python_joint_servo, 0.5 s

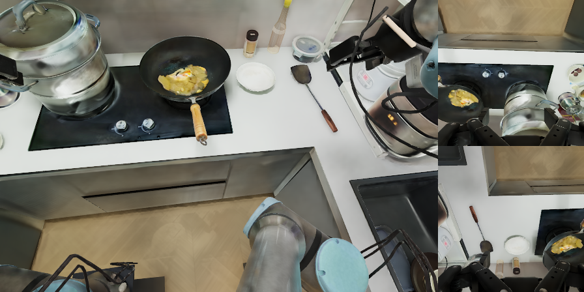R joints 45 -126 111 -95 -70 -41, 376 -342 424, 47 2 -88, 1 100 2, 88. L joints 73 -127 112 -104 -83 -16, 373 339 435, 50 -2 -87, -1 100 -3, 88. Camera 34 4 742, 48 -12 -87, -14 -99 6
right.servo_j([0.784, -2.194, 1.929, -1.652, -1.225, -0.712])
right.gripper.move(0.088)
left.servo_j([1.270, -2.215, 1.954, -1.815, -1.443, -0.283])
left.gripper.move(0.088)

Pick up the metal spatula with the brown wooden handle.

right.servo_j([0.867, -1.952, 1.926, -1.833, -1.316, -0.683])
right.gripper.move(0.073)
